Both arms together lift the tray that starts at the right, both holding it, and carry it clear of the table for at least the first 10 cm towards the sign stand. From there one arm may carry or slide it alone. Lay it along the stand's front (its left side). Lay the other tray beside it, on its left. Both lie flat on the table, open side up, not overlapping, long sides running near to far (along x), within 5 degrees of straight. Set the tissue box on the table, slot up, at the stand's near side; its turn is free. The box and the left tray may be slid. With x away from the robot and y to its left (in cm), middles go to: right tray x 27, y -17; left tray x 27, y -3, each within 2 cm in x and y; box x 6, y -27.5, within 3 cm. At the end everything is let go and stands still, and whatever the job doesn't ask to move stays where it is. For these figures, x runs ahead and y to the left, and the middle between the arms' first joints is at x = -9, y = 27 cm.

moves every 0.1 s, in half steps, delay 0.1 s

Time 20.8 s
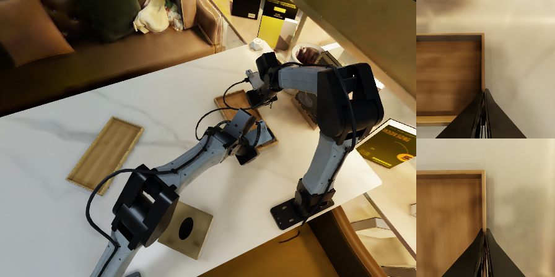C562 R545677379484594531592503538005 L540673326555580522539498408005

R504498514506498496496 L507518517506498496496
R502498513506498496496 L507518515506498496496
R502498513506498496496 L507518515506498496496
R504498514506500496496 L507518515506498496496
R502498513506498496496 L507518515506498496496
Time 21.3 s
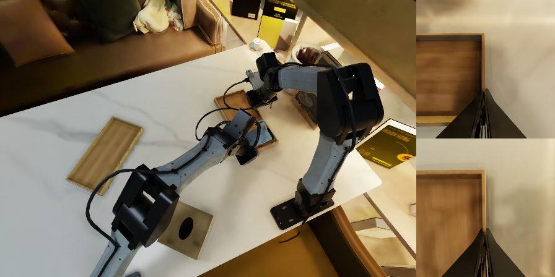C562 R545677379484594531592503538005 L540674326555580522539499408005

R502498513506498496496 L507518515503498497496
R502498513505498498496 L506516515
R501498511 L506514515
R501498511 L506514515
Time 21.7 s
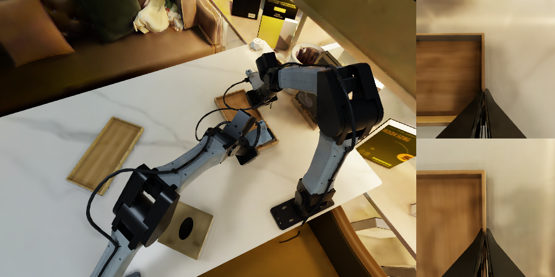C562 R545677379485594531592502538005 L540674326556580523539499408005

R501498511 L506514513
R501498511 L506514515
R501498511 L506514513
R501498511 L506514513
R501496511 L506514513
R501496511 L504512512
R501496509 L504512512
R501496509 L505510510
R500496506 L503510510
R500496506 L503508510
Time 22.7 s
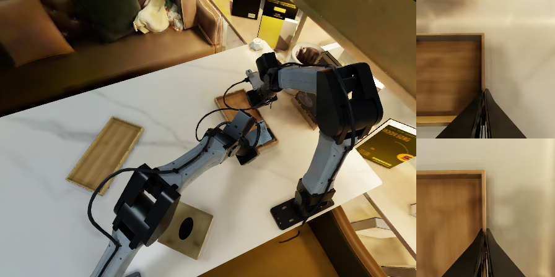C562 R546677380485594532592502538005 L540675326556579523539499408005

R500496506 L501508509
R498496506 L501508509
R498496506503500499540 L501508509503498499532
R498496506503500499540 L501508509503498499532
R499496504503500499529 L502510507501498498522
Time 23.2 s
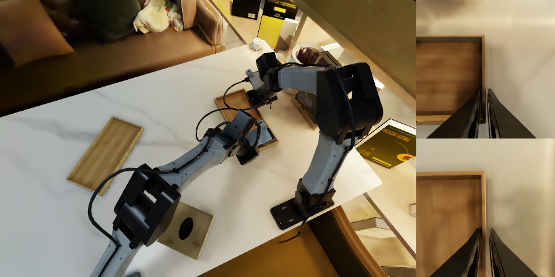C562 R545677380485593533592501538043 L541674327557579524539500408035

L499512504
L497514503
L497514501
L497514501
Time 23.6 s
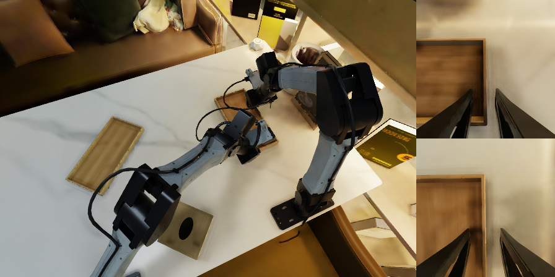C562 R545677381485593534592501538046 L541674327557578525539500408036

L496514501
R501486496 L492502499
R503474492 L488490498
R505442487 L479460493
R507412481 L470430490
R502382477 L456402481
R497368473 L447376475
R461402453 L412384472500474500500
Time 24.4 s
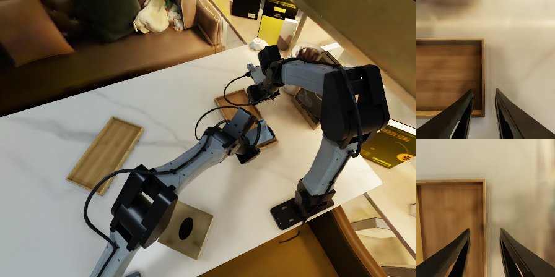C562 R545665380484592535592501539046 L539667326557579525540500408036

R430442433 L381412465500448500500
R405478420492502497500 L354448464497426501500
R402490424492506497500 L353456485505412498500
R415500434496512499500 L354456513512404496500
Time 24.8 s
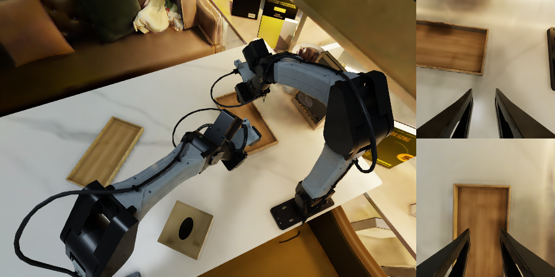C562 R528660371482593533589501545046 L520659315547581534560498420036

R425508440497514497500 L352458531515400494500
R457526460497516497500 L351462552517398495500
R484544478498516495500 L347470561517398495500
R509562493498514495500 L344480571516398497500
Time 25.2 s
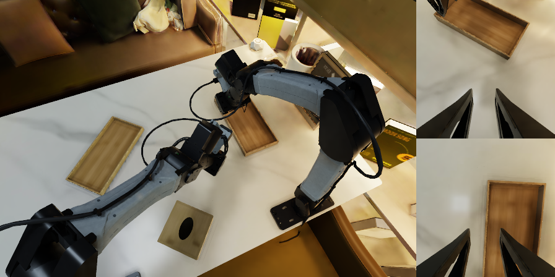C562 R515661362482593533590502544046 L501658318528580553588500453036

R515572501499512496500 L343486575513398498500
R513570506501510498500 L342488577515400501500
R509564510503508499500 L342494577512400502500
R506550513504506499500 L342502577509400503500
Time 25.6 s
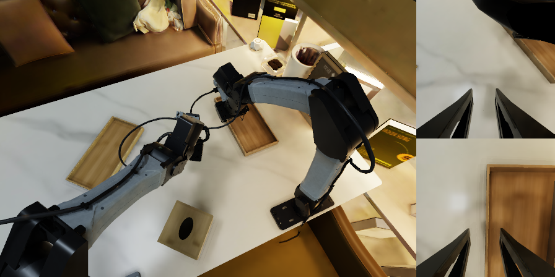C562 R517672361484594531591502541046 L480658329502578563600499497036

R507540511504506499500 L344508573506400506500
R507524511504506499500 L339512561503400510500
R507514509503506499500 L338514552501402511500
R511512506 L336516545499402510500
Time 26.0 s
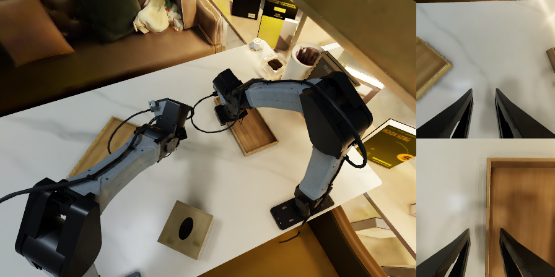C562 R516675362483593533591502541046 L461660343475576560591497541036

R512512502499506496500 L334518540496402511500
R512512502499506496500 L342518528494408513500
R513514500499504496500 L352518517491414514500
R513512500 L374516497488426515500
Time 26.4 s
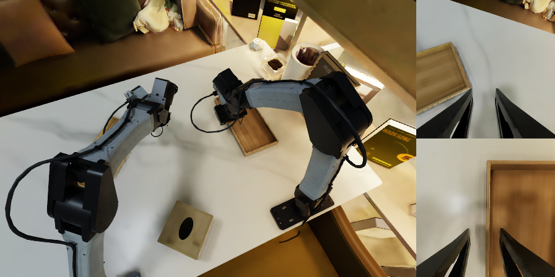C562 R516675362483593533591502541046 L442662357454576546565493576036

R513512500 L391514485486436516500
R513512500499504496500 L415512471483452518500
R513512500499504496500 L432508464481464517500
R513514500499504496500 L447506456481476517500
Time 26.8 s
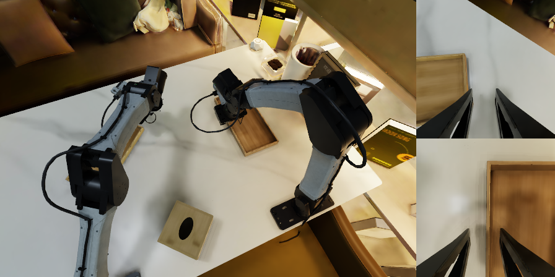C562 R516675363483593534591502541046 L432664361445576535545492589036

R513514500499504496500 L457502460483484518500
R513512500499504496500 L461502461483488518500
R515514499498504495500 L463500466486490516500
R513514498498504495500 L464498470488490517500
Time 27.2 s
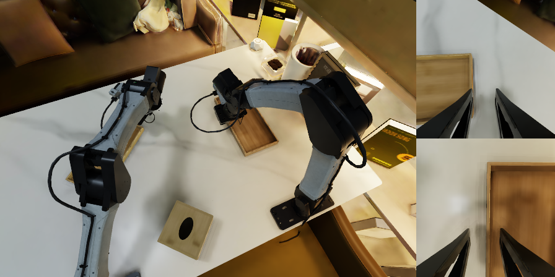C562 R516675363483593534591502541046 L431664360443576531542494590036

R513514498498504495500 L465498473488490517500
R513514498498504495500 L465498473488490517500
R513514498498504495500 L465498473488492515500
R513512498498504495500 L466502471488492515500
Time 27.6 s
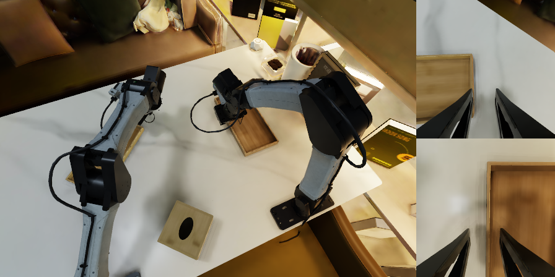C562 R516675363483593534591502541046 L431664360443576531542494591036

R513512498 L466502471488492517500
R511508498 L466502471488492517500
R510506497 L466502471488492515500
R510506497 L466502471488492515500
R510506497 L466502471488492515500
R510506497 L467500474488492515500
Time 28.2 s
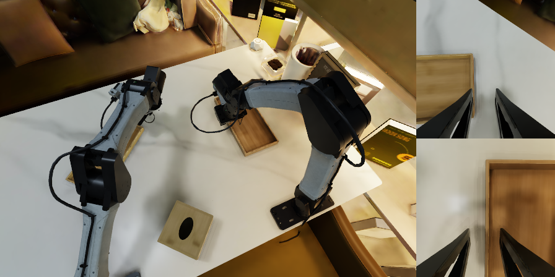C562 R516676363484593534592501540046 L431664359443576531542495591036

R508506496 L467500474488492515500
R508506496 L469500474488492515500
R508506496 L472500476489494513500
R508506496 L476500479492494512500
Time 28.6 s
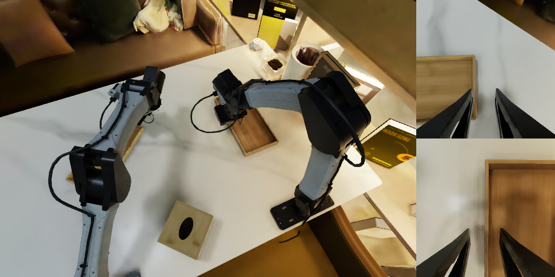C562 R516676363484593534592501540046 L430664359442576529541496591036

R508506496 L476500479492494512500
R505506498 L476500479492494512500
R505504498 L476500479492494512500
R503502499 L476500479492494512500
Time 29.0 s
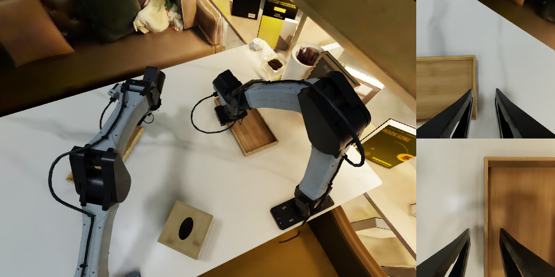C562 R517676362485593533592500540046 L430664359441576529541496591036

L476502479490494511500
L479502482490496509500
L486502487493498508500
L491502490496498505500
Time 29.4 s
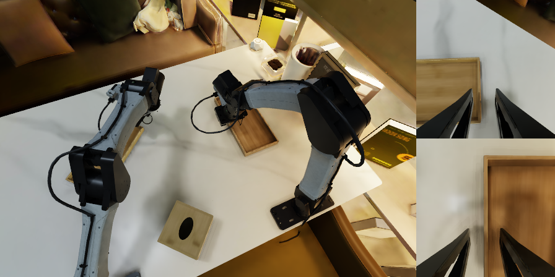C562 R517676362485593533592500540046 L427664357439574527539499592036

L494502492494498504500
L494500494
L496498494
R503500499500500500460 L493508495
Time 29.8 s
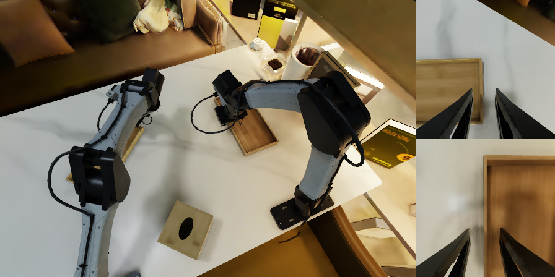C562 R517677362485593533592500540046 L427664356438574526539501592036

R503500499500500500460 L491518495
R503500499500500500475 L487538494499496504500
L485552495501494503500
L488548504508494503500
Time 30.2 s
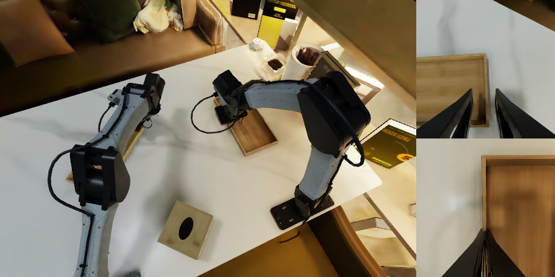C562 R517677362485593534592500539005 L426671353437575521538507592036

L492544512510496501500
R509494503 L496522518513498500500
R517488506 L498508518513498500500
R550480521 L497500516510498501500
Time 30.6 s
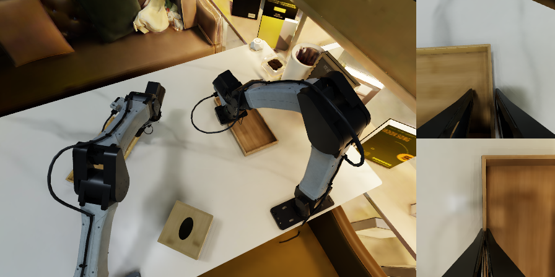C562 R517677363485593534592500539005 L425677353437575521537505593036

R581472534 L495496513508498501500
R606470543 L497496509506498502500
R611468545502494501496 L497496509
R599472538501490503496 L497496509
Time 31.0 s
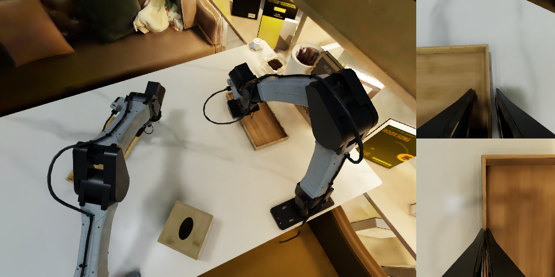C562 R534676371489594533594500533005 L426677354437575522537504593036

R585476536503486503496 L497496509
R562482528502484505496 L497496509506500502500
R547488525502484505496 L497496509506500502500
R524492517502486505496 L497496509
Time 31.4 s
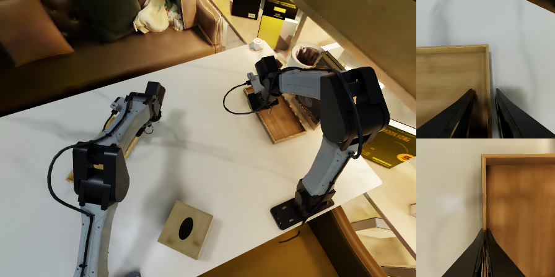C562 R549677376489594533594499534005 L426677354437575522537504593036

R508494513503486503496 L495496507
R492494510503488503496 L495496507
R489494509502490505496 L495496507
R489494509502492505496 L497496508
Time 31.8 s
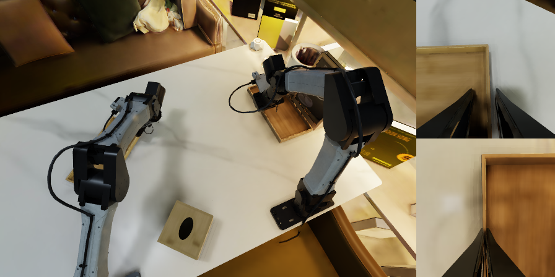C562 R551677377489594533593499536005 L425677354437574522537504593036

R489494509502492505496 L497496508
R489494509502492505496 L498496506
R489494509502494505496 L498496506
R489494509502494505496 L496496505
R489494509502494505496 L496496505
R489494509502494505496 L496496505
R489494509502494505496 L496496505
R489494509502494505496 L498496506
R489494509502494505496 L498496506
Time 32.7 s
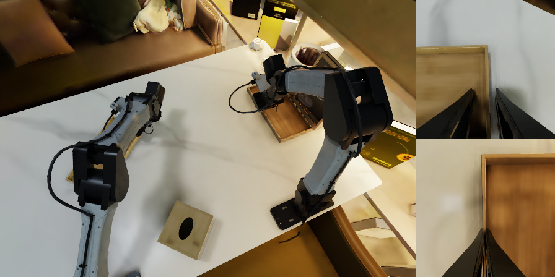C562 R551677377488594533593499537005 L425677354437574522537503593036

R490494509503496503496 L498496506
R493494508 L498496506
R495494509 L498496506
R495494509 L499496504
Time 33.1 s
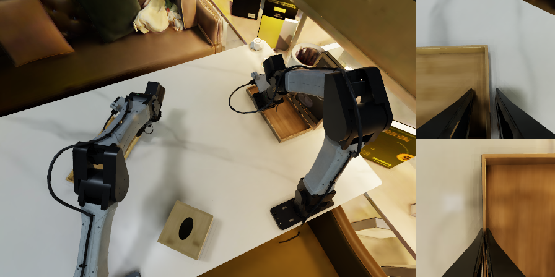C562 R551677376486594532592500538005 L425677354437574522537503593036

R495494509 L498496506
R495494509 L498496506
R495494509 L499496504
R495494509 L499496504
R495494509 L499496504
R497494509 L499496504
R497494509 L499496504
R497494509 L499496504
R497494509 L499498504
R497494509504500501540 L499498504502500501464
R497494509504500501540 L499498504502500501464
R497494508504500501537 L497498503502500501486
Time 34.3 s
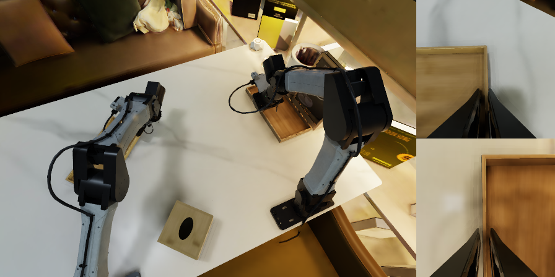C562 R550677377486594533592500539043 L425676355437574524536501593005

R497494508501500503512 L498498499
R498494506501500503506
R498494506
R499496502
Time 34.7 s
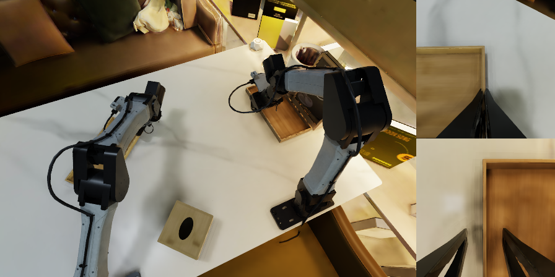C562 R550676377485593533592500540054 L425677355437574524536501593005

R501496503
R502486501
R503474499
R505446491
R508422484
R511400474 L511496499497502501496
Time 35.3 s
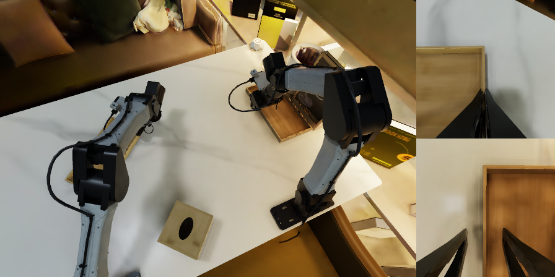C562 R550674378485593533592500540054 L425677355437574524536501593005

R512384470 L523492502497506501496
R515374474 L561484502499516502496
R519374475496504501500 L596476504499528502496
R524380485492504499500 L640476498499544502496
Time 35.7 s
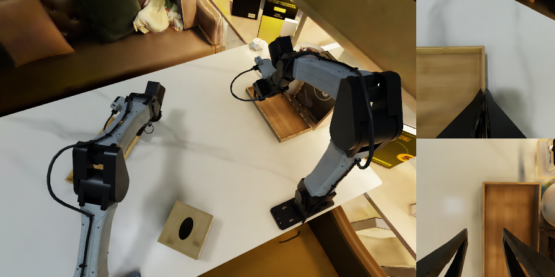C562 R551656380484592537592500540054 L427676355436573525538501593005

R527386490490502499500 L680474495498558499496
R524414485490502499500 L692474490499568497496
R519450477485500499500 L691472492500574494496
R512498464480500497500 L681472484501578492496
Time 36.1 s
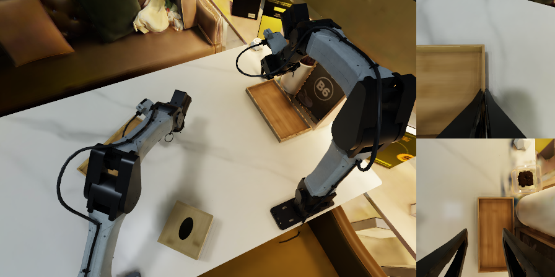C562 R553638384484590541592498539054 L452676351443572540562505578005

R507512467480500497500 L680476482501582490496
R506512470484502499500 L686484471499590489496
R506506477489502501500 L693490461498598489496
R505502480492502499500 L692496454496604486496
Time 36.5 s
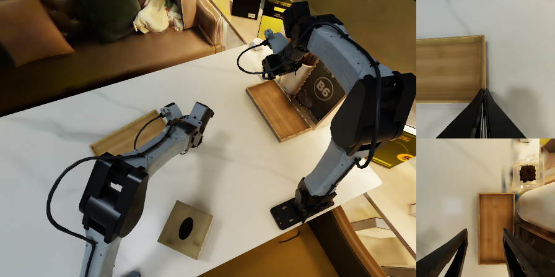C562 R554639382485592536592499540054 L472673344460571558586508551000

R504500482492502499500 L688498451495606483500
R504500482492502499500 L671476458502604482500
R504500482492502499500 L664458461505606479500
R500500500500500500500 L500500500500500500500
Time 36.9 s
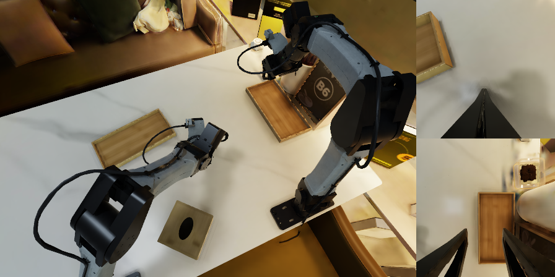C562 R554639382485592536592499540054 L489678333488576563599510507000

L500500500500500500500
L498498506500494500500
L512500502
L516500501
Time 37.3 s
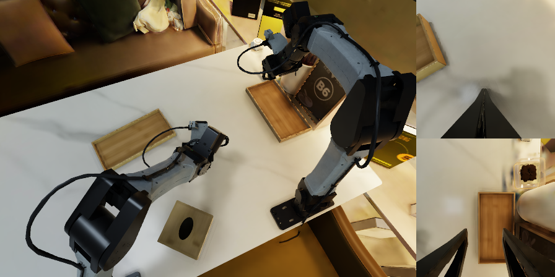C562 R554639382485592536592499540054 L488677333487576564599511508000

L516500501
L513488505499504496536
L508478507499504496536
L493452519499502496523
L483430530
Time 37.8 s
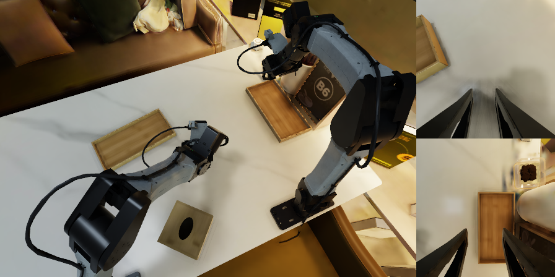C562 R554639382485592536592499540054 L487677333486576564599512509035

L449422561498478489500
L425416588498454480500
L419428599500442477500
L415468587495438477500
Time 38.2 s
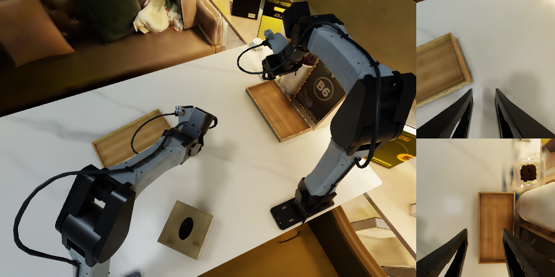C562 R554639382485592536592499540054 L475663347478575563596505528035

L425516552486448485500
L436532531483454488500
L462522517489468490500
L480504514495476490500
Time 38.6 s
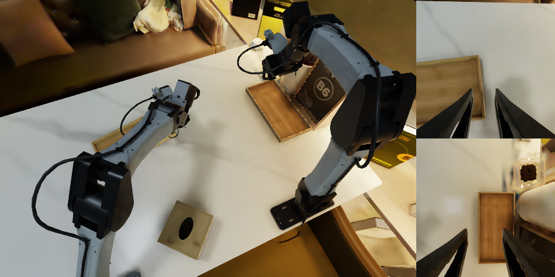C562 R554639382485592536592499540054 L462664356467579552586502551035

L495498507496486492500
L506500506498492493500
L509506503498496495500
L509508503
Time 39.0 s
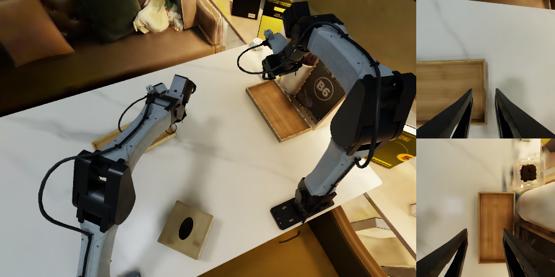C562 R554639382485592536592499540054 L460663356466580550583501556035

L511508506
L510506508
L512506508
L512506508
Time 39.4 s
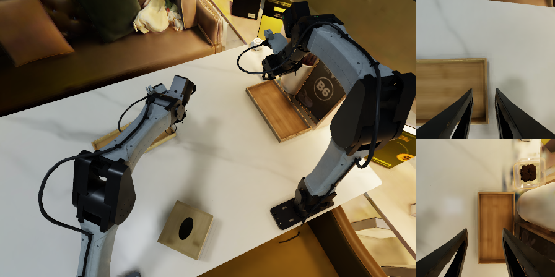C562 R554639382485592536592499540054 L460664356465580549583502556035

L512504508
L512504508
L512506508
L512504508
L512506508
L512504508
L512504508
L512504508
L512506508
L512504508
L510504508
L511502506
L510502508
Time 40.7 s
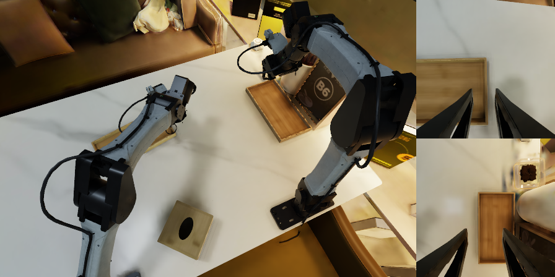C562 R554639382485592536592499540054 L460664356465580549583502556035

L510502508
L511502506
L511502506
L511502506
L513512505
L516520503
L519536500501502496500
L520550498
L522556499
L521534507504502495500
L520526515506502494500
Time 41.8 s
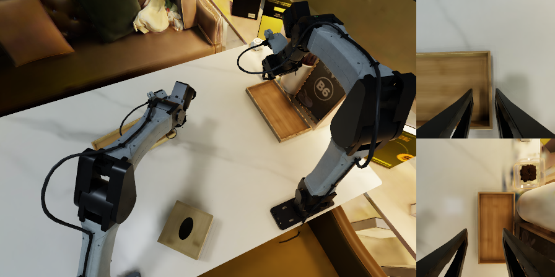C562 R554639382485592536592499540054 L460670354464581546582504556035

L521528514506502494500
L519534511504502495500
L518538508504502495500
L518538508504502495500
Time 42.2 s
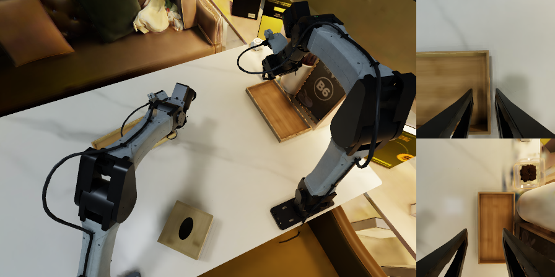C562 R554639382485592536592499540054 L460672355465581548582503557035

L518536508504502495500
L520530509504502495500
L518524508504502495500
L518520508504502495500
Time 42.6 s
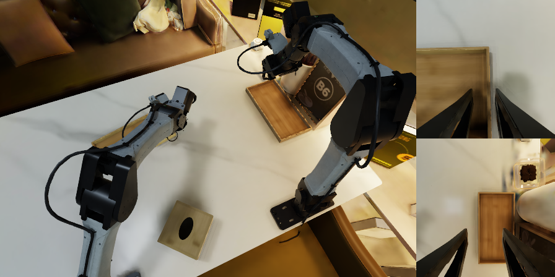C562 R554639382485592536592499540054 L460675355465581548582503557035

L518518508
L518516508
L517516506
L517516506
